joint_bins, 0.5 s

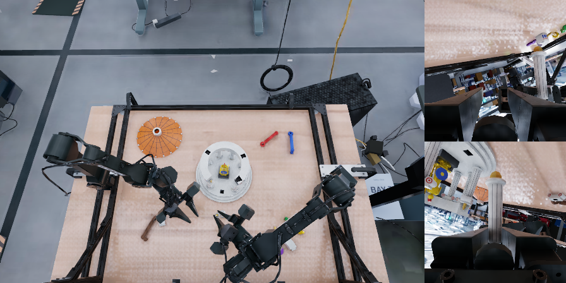R joints 36 127 95 -40 67 52, -142 2 145, 67 63 -38, -74 61 -30, 17. L joints -7 91 30 31 33 40, -144 94 117, -63 -65 -42, 56 -76 34, 32. Camera -265 1 1040, 41 3 -91, 1 -100 -2

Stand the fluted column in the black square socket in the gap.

121 135 136 101 130 172 0 124 107 131 73 118 138 104
